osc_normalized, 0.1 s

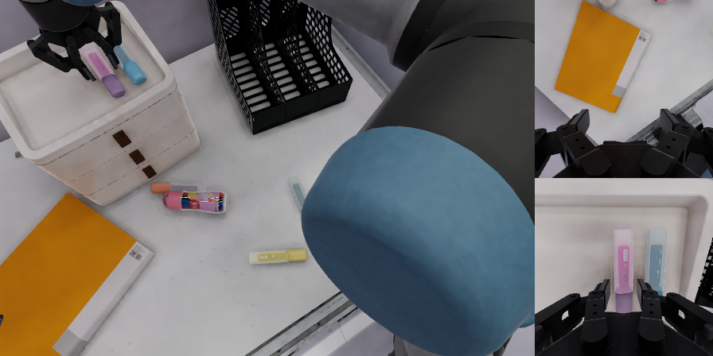R 620 39 280, 0 0 -100, 8 -100 0, 34. L 330 307 324, -2 1 -100, -65 -76 0, 85. Camera 152 7 744, 30 -20 -93, -53 -85 1

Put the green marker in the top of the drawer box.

[-0.032, -0.013, 0.003, 0.000, 0.000, 0.000, -0.13, 0.000, 0.000, 0.000, 0.000, 0.000, 0.000, -1.00]
